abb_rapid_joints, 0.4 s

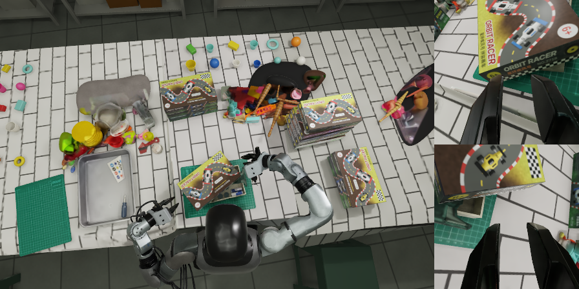R joints -112 -84 99 -7 39 -15 45, 304 -83 125, 24 65 -72, 79 30 53, 22. L joints 24 36 63 -46 -31 18 -84, 150 195 107, 56 -69 -46, -82 -43 -37, 23. Camera 73 41 1074, 30 -2 -95, -3 -100 1
T_ROB_R: MoveAbsJ [-111.6,-83.8,99.3,-7.0,39.1,-14.9,44.7], vmax, fine, tool0;
T_ROB_R: g_MoveTo 21.7;
T_ROB_L: MoveAbsJ [24.3,35.7,63.3,-45.9,-30.6,18.0,-84.0], vmax, fine, tool0;
T_ROB_L: g_MoveTo 23.2;

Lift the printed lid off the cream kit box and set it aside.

T_ROB_R: MoveAbsJ [-111.8,-76.8,98.7,-2.9,29.4,-22.5,45.5], vmax, fine, tool0;
T_ROB_R: g_MoveTo 16.8;
T_ROB_L: MoveAbsJ [28.4,39.5,58.4,-45.9,-29.1,10.0,-79.9], vmax, fine, tool0;
T_ROB_L: g_MoveTo 16.8;
